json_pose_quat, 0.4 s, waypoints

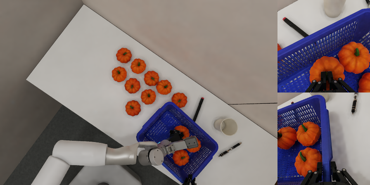R 463 -223 92, 78 19 -59, -6 -92 -38, 17. L 595 -61 83, 58 -34 -74, -50 -86 0, 5. Camera 566 191 1012, 6 5 -100, 63 -78 0
{"right": {"position": [0.463, -0.223, 0.092], "rotation": [0.160, -0.886, 0.110, -0.422], "gripper": 0.017}, "left": {"position": [0.595, -0.061, 0.083], "rotation": [0.096, 0.900, -0.244, 0.348], "gripper": 0.005}}

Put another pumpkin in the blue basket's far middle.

{"right": {"position": [0.463, -0.222, 0.092], "rotation": [0.159, -0.886, 0.104, -0.424], "gripper": 0.000}, "left": {"position": [0.595, -0.061, 0.071], "rotation": [0.095, 0.901, -0.242, 0.348], "gripper": 0.000}}
